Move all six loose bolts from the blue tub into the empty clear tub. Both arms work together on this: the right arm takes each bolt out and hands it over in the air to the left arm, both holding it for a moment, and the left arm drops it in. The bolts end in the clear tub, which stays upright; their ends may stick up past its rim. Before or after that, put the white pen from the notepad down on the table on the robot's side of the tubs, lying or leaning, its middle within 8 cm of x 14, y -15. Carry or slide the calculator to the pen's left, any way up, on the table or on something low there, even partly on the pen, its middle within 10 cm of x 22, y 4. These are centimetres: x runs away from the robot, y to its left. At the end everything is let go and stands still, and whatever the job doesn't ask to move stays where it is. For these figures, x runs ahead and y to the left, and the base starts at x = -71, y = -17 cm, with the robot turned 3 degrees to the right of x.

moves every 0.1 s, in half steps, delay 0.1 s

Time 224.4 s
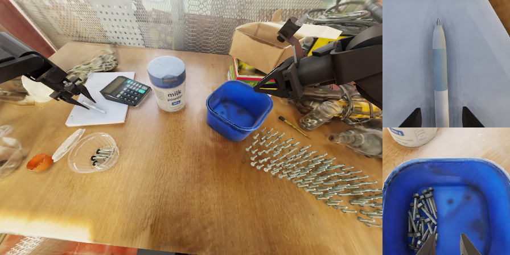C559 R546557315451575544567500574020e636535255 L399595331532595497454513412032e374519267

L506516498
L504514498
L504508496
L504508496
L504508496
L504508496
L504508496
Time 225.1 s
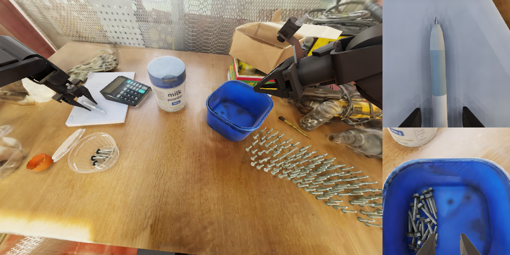C559 R546557315451575544567500574020e636535255 L399597331532595497454513412033e375520268

L504508496
L502506496
L502506496
L502500496
L502496496
L502496498498500500466
L502496498500500500466
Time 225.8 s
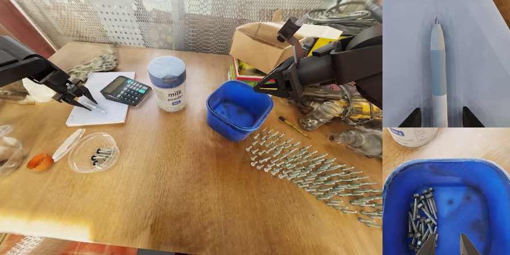C559 R546557315451575544567500574020e636535255 L399597331533594497454513412026e375520268

L504496500500502500481
L502496500500502500490
L502496500500500500490
L502496500500500500490
L502470500502500498490
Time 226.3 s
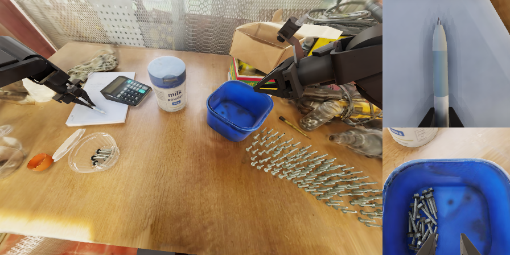C559 R546557315451575544567500574020e636535255 L399597331533594497454513412010e374520267

L502442500
L498418504520502493490
L492414501531500486490
L490414475533494482490
L494416464533492486490
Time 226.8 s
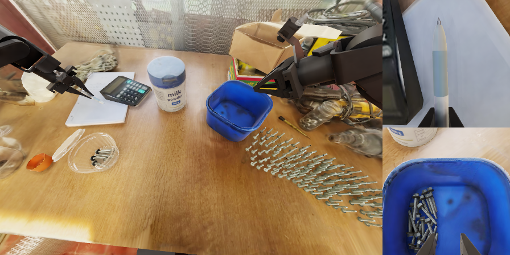C559 R546557315451575544567500574020e636535255 L405583334541591508453528416010e372517263

L521450451518496493490
L539482445
L549496447
L522494461
L516496463
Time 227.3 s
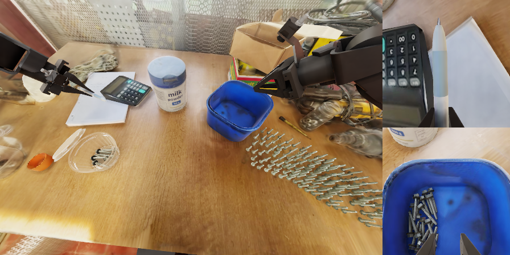C559 R546557315451575544567500574020e636535255 L417574326546587518456540419010e368516252

L521502457498494504490
L539504445496498504490
L520500463
L520500465498498504490
L532502462496496504490
